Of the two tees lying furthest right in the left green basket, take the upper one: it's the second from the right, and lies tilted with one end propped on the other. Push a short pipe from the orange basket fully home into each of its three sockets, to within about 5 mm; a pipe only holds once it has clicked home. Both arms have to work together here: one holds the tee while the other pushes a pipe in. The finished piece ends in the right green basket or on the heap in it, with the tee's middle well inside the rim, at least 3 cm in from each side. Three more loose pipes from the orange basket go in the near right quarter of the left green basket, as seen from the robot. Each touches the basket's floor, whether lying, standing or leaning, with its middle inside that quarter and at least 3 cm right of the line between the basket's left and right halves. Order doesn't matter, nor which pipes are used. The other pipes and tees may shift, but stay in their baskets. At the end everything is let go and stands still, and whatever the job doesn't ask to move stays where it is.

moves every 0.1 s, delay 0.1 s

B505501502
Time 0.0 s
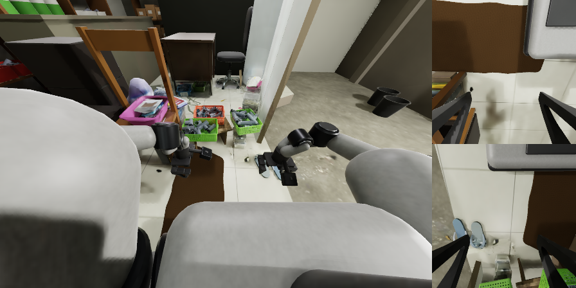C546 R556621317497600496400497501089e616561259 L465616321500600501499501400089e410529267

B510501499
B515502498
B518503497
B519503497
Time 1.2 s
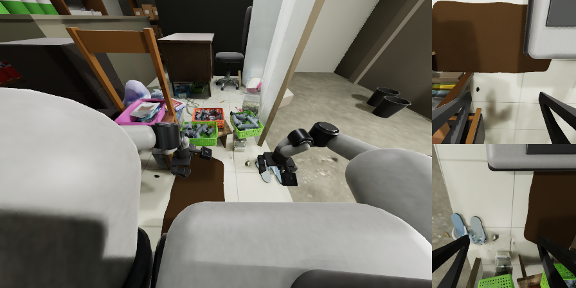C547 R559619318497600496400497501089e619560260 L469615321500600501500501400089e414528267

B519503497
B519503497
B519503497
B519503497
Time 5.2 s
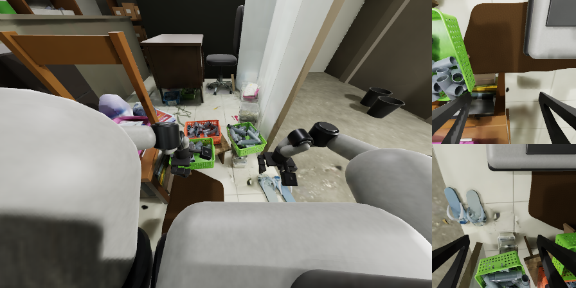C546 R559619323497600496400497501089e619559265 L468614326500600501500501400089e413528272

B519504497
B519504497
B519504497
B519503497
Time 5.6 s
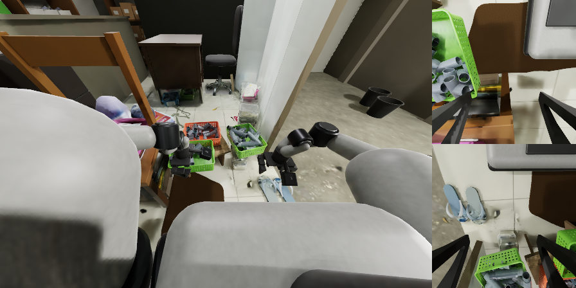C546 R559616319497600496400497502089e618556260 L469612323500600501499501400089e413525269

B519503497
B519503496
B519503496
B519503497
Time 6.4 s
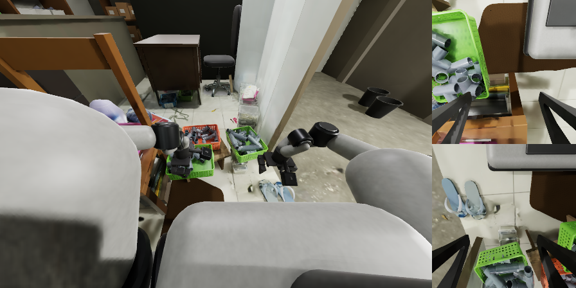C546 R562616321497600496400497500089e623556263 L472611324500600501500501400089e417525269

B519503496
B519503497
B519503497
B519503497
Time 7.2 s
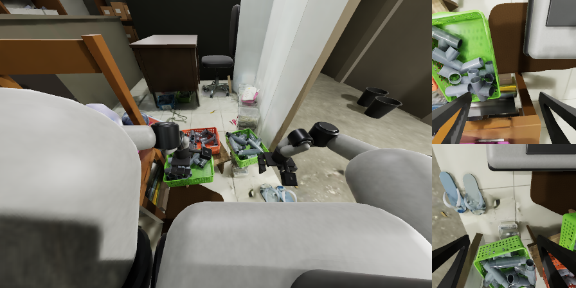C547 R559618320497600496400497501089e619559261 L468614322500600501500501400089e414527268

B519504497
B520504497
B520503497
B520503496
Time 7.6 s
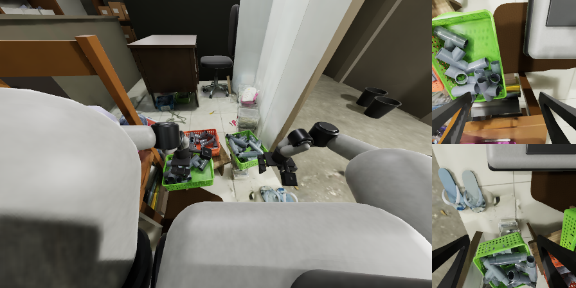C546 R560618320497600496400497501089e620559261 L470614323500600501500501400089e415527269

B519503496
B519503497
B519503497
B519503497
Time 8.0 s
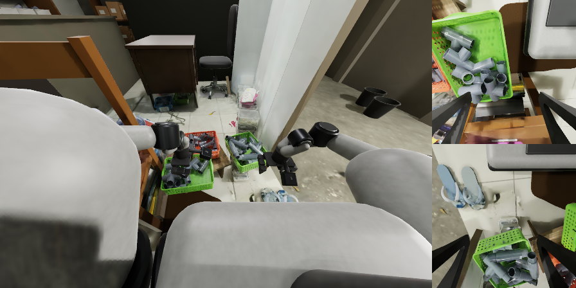C546 R561617319497600496400497501089e620557260 L470613322500600501500501400089e415526268

B519503497
B519503497
B519503497
B519503496
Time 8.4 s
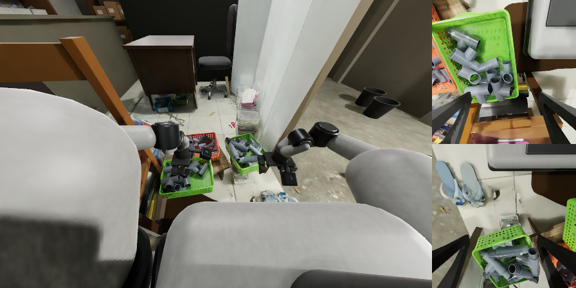C546 R560616318497600496400497503089e619557259 L470612323500600501498501400089e414525270

B519503496
B519503496
B519503497
B519503497
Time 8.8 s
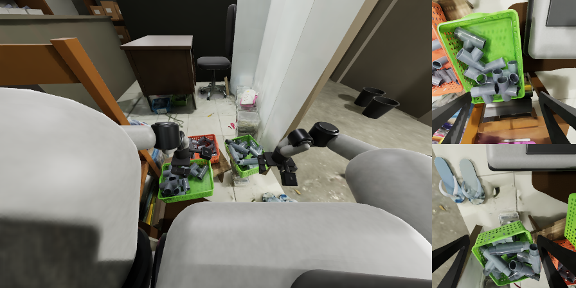C547 R559617320497600496400497501089e619557262 L469613324500600501499501400089e414526270

B519503497
B519503497
B519503497
B519503496
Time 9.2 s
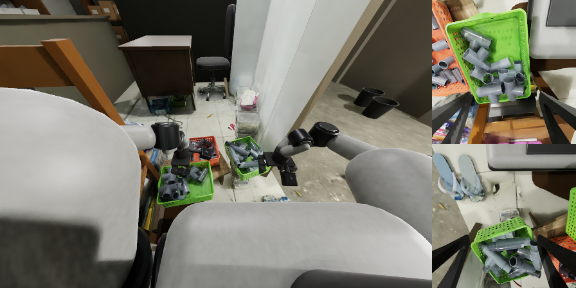C546 R563617318497600496400497501089e622558260 L472613322500600501499501400089e417526268

B519503497
B519503497
B519503497
B519503497
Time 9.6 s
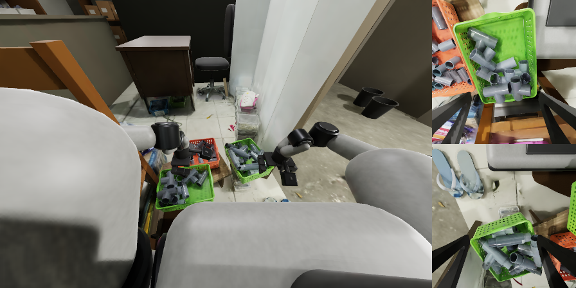C546 R559617322497600496400497500089e619558264 L468613324500600501500501400089e414526270

B519503496
B519502496
B519502496
B519502497
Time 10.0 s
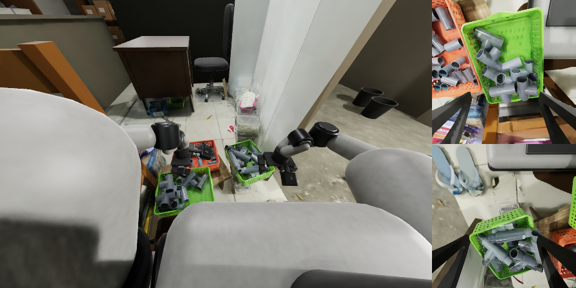C547 R561619321497600496400497501089e621560262 L471615324500600501500501400089e416528270

B519502497
B519502497
B519502497
B515502498
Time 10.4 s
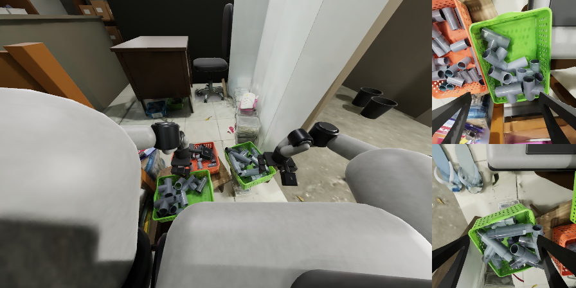C546 R557617321497600496400497501089e617557262 L467613325500600501499501400089e411526271

B510501499
B505500499
hold
hold
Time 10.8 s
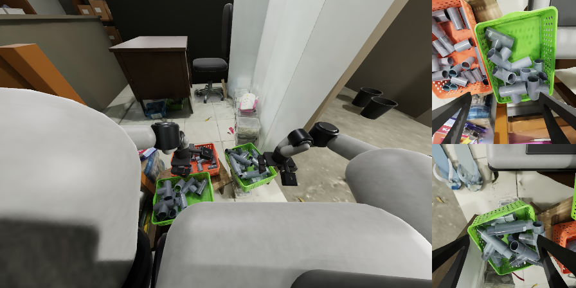C546 R557619323497600496400497502089e616559263 L466615327500600501498501400089e411528274

hold
R494501499501499500460 L499503504500500500460
R489503499502497499460 L498507508500500500460
R484504498502496499471 L497510509500500500468
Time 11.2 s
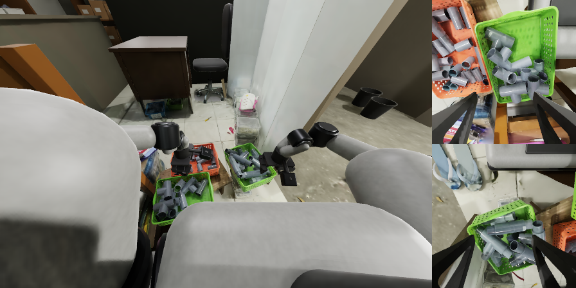C546 R556620323497600497400497501065e615560264 L466615328500600500499500400064e411528274

R484503500503496499491e497497509 L499509511500501500489
R485501501503496499500e498491510 L499509512e505500508
R486498503504496499500 L499509511e505499508
R487499504504497499500 L500507510
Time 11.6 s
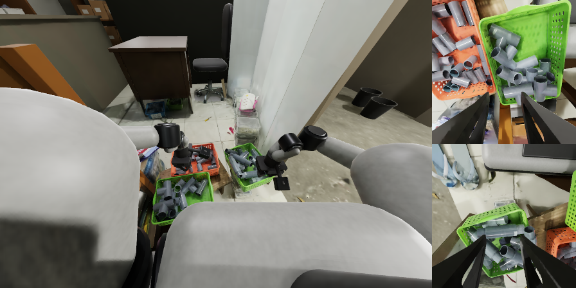C546 R550622321499600499400499496045e614561266 L464620332499600500499500400042e412530277

R485502499502497500500e496500507 L500507510501500499500
R486503499503497499500e497496509 L500508509
R486500503504496499500 L499510509
R485500503503496500500 L500509511
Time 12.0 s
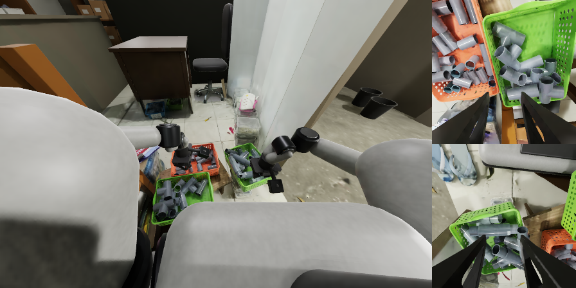C546 R544623321501600502400501491045e612562269 L463623335499600500499500400042e413532279

R484502500503496500500e494501509 L499509512
R486503500503496498500e495496510 L499509512
R485501503503497499500 L499509511
R485500505504497499500 L499509511
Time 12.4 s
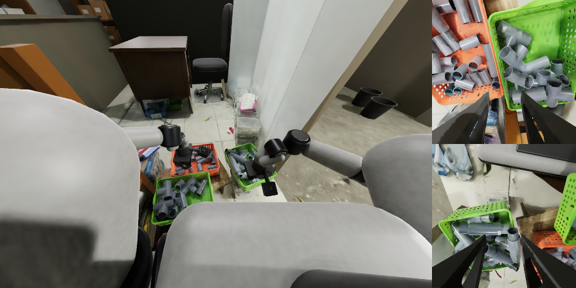C546 R538625320502600505401502485045e610563272 L462627339500600500499500400042e414534281

R488502501503497499500e495497509 L499508510
R487503499502497499500e495493510 L499508510
R487501504503497500500 L499508511
R485501504504497500500 L499509511
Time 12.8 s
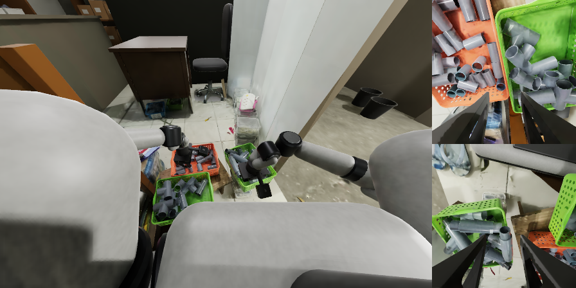C546 R533626320503600508402504481045e608564276 L461630343500600501499501400042e414537283

R485503499502496499500e493498511 L499509510
R485503498502496499500e492494513 L499510509
R486500505504497499500 L499509510
R484500505504497500500 L499509510
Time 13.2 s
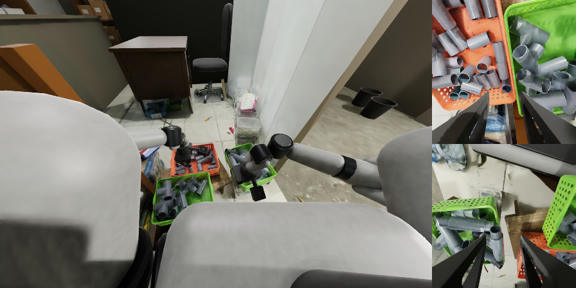C546 R528628320504599511403506476045e605564279 L460634347500600501499501400042e416540285

R485503499502497499500e492496511 L500508509
R487504499502497499500e492491513 L499509508500500499500
R486500504504496500500 L499509509
R485500505504497500500 L498509510
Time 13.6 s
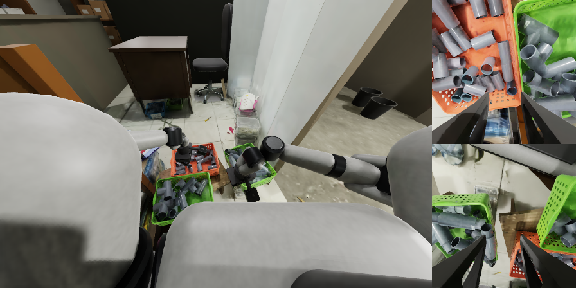C546 R522629319505599514404508472045e601564283 L459637350500600501500501400042e417543287

R484503499502496499500 L500509510
R485504499502496498500e489491515 L500509510
R485503500503496499500e489487516 L499510510
R485499505504497500500 L499510510
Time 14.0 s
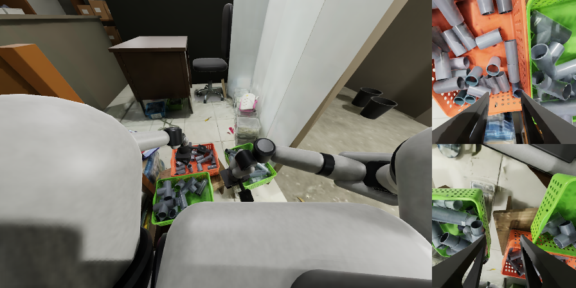C546 R516631318505598517406511467045e597564287 L458640354500600501500501400042e418546289

R486499506504498500500 L499508508
R485503499502496499500 L501509506
R486504499502496499500e487493513 L500511505
R485504499503496499500e487490514 L501512504
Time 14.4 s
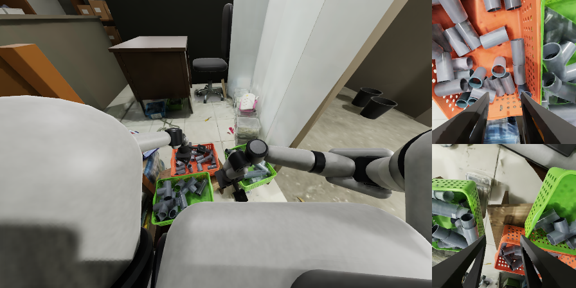C546 R511632319505598520408512463045e593564291 L458644358500600501500501400042e420549290

R484500503504496500500 L501512505
R483500503504497500500 L500511506
R484503499503497499500 L500511506
R485504499502496499500e485495512 L500512506
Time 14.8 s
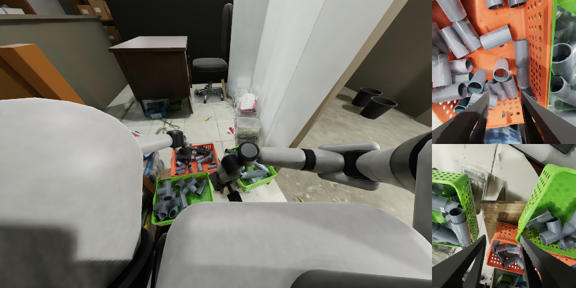C546 R505633319505597525410515459045e588563296 L457649359500600501500501400042e422552292

R486503499502497499500e485491512 L501511505
R485500502503497500500 L502506503
R483500501503496500500 L502501502
R485503499503496499500 L501499503
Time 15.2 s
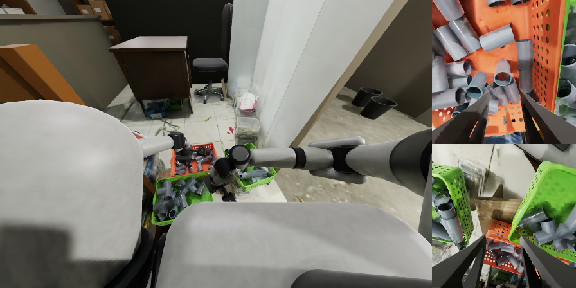C546 R500635319505596527412517456045e583562299 L457652360501600500500500400042e423555292

R485504498502496499500e483495510 L501499503
R485504499502496499500e482493511 L501499503
R483501501503496500500 L500499503
R482500500503496500500 L500500502
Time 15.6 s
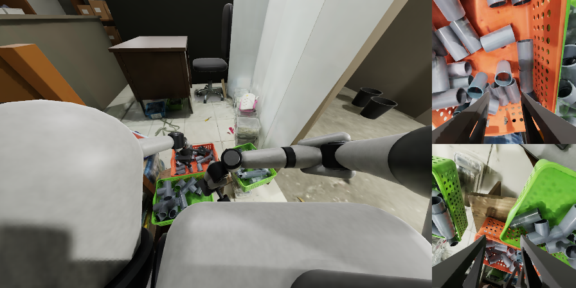C546 R494637318506595531415521452045e577562302 L457652360501600500500500400042e423555293

R485503498502496499500
R486504498502496499500e483495508
R486503499503496499500e482493508
R483501500503496500500
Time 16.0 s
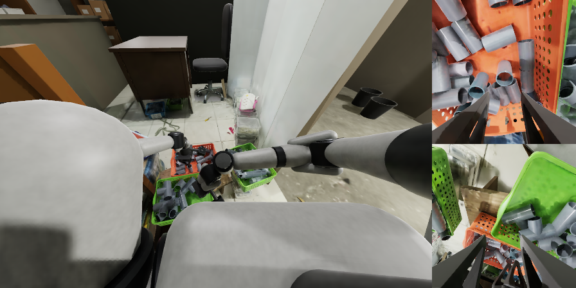C546 R489638317506594534418524448045e571562305 L457652361501600501499501400042e423555293

R482501500502497500500
R483503499502496500500
R484504497502496499500e481496505
R484504496502496499500e480494506
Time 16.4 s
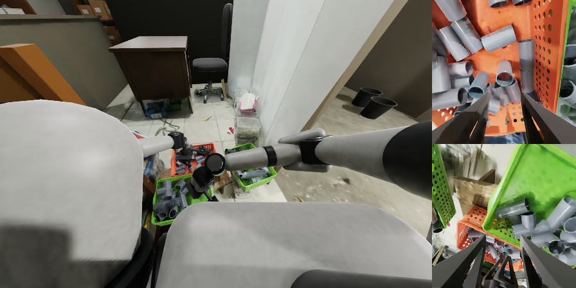C546 R483639318505593537420526445045e565562307 L457652361501600501499501400042e423555293

R484501498502496500500
R484501499502496500500
R484503498502496500500
R484504497502495500500
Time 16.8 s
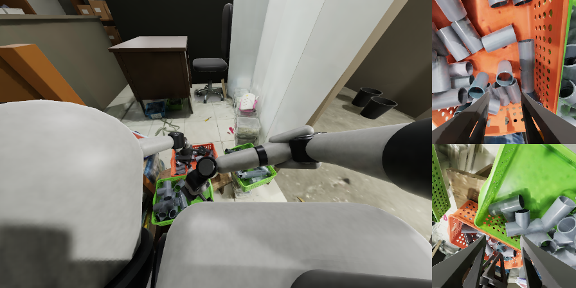C546 R477641317505591540423529443045e558561308 L457652361501600501499501400042e423555293

R483504496502495500500e481496502
R484504496502496499500e480495502
R483502499502496500500
R484501499502496500500
